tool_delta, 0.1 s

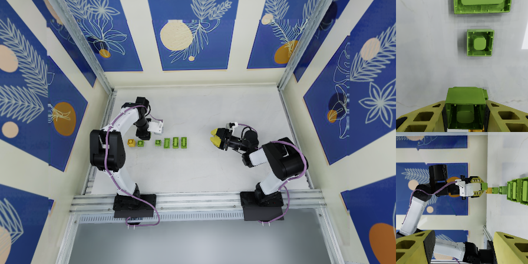R 58 800 446, -94 1 33, 0 100 -2, 53. L -284 879 500, 0 100 6, -1 6 -100, 31. Camera 965, -1 86 51, 100 1 0

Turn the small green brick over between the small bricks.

R500500500500500500501 L497516500493500499469
